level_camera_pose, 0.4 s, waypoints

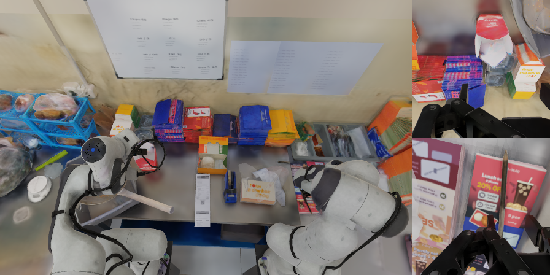R 543 1188 441, 0 100 1, -98 0 -22, 43. L -321 833 505, -1 86 51, -100 -3 3, 88. Camera 1230, 0 82 57, 100 1 0
R636797360500600501402500478043 L420708376499586551400497503088

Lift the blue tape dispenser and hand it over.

R636790360500600499402500478084
